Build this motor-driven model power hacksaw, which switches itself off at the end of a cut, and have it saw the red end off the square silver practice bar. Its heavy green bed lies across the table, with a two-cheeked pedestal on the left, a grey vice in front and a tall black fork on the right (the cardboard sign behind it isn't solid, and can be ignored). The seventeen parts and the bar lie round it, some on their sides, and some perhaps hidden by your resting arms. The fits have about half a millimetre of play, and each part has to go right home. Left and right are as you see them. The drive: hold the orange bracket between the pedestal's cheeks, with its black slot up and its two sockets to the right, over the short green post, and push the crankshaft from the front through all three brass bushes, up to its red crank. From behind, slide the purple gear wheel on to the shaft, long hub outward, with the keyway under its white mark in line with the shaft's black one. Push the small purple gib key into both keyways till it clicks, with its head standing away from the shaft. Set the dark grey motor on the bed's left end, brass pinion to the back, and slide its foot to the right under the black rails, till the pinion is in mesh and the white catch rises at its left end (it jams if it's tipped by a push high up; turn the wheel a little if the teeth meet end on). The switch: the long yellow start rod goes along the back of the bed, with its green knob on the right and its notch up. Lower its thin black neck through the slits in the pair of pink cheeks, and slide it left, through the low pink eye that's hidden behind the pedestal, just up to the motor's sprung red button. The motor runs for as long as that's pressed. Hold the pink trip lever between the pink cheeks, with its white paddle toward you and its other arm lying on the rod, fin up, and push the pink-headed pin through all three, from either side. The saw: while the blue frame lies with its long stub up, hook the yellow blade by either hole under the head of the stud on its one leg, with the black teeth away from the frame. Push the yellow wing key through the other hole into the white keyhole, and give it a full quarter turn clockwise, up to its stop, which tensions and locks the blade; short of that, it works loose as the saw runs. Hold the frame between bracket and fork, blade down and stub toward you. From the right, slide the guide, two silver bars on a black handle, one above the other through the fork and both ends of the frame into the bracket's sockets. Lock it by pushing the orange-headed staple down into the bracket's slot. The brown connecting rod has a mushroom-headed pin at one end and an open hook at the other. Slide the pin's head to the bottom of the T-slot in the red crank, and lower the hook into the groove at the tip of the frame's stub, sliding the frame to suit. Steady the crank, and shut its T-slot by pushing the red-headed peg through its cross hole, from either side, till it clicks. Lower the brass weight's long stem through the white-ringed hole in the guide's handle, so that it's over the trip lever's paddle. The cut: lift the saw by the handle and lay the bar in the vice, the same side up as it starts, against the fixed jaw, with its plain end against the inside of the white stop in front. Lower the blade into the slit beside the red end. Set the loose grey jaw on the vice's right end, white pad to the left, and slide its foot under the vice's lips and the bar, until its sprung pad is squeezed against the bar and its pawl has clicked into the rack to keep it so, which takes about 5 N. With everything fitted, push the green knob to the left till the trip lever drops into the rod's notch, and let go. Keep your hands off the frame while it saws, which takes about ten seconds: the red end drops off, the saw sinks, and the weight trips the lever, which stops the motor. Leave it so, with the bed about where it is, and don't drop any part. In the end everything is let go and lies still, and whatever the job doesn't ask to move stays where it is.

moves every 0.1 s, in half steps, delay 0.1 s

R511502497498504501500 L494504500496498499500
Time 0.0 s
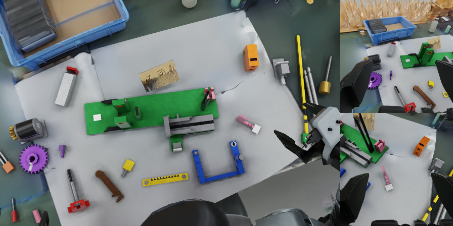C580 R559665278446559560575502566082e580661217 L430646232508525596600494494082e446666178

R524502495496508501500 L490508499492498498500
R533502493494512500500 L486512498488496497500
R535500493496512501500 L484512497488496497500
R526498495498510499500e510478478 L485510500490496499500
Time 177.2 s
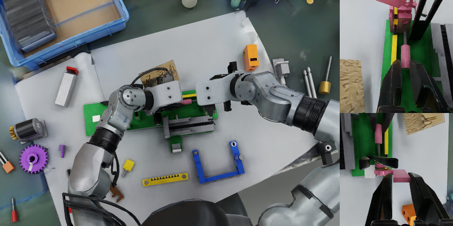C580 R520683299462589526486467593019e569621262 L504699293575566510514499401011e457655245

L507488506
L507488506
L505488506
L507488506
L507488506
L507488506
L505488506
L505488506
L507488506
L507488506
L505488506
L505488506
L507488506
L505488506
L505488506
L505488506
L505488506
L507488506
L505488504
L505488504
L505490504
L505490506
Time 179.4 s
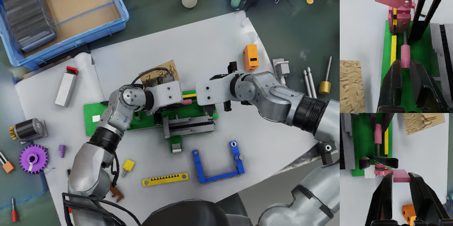C580 R520683299462589526486467593019e569621262 L505699292575566510514500401011e457654245

L505490506
L505490504
L507490504
L509486507
L508484509503500497490
L509484507
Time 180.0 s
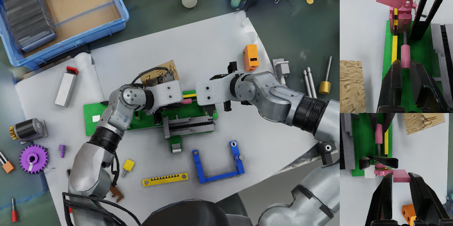C580 R520683299462589526486467593019e569621262 L505698293575566510514500401011e457654245

L507486506
L505490504
L503492503
L504494501
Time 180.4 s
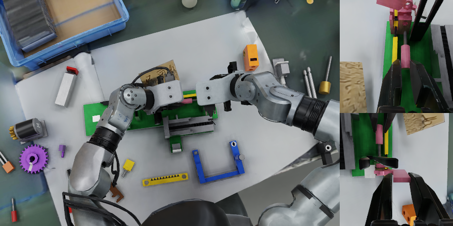C580 R520683299462589526486467593019e569621262 L505698293575566510514500401011e457654245

L504494501
L506494502
L506492502
L506492502
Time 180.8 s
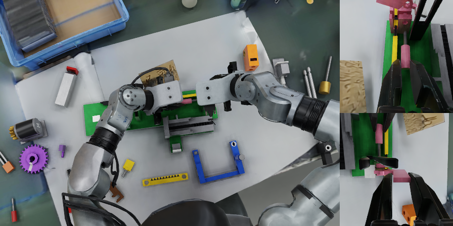C580 R520683299462589526486467593019e569621262 L505698293575566511514500401011e457654245

L506492502
L505492504
L503494503
L503492503
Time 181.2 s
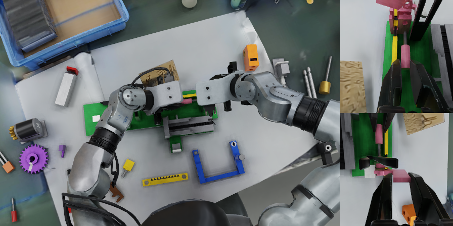C580 R520683299462589526486467593019e569621262 L505698293575566511514501401011e457654245

L506492502
L506492502
L506492502
L506492502
L506492502
L506492502
L504492501
L504492501
L506492502
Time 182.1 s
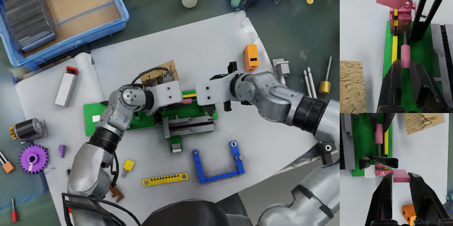C580 R520683299462589526486467593019e569621262 L505698293575566511514501401011e457654245

L505494504
L505494504
L505494504
L506492502
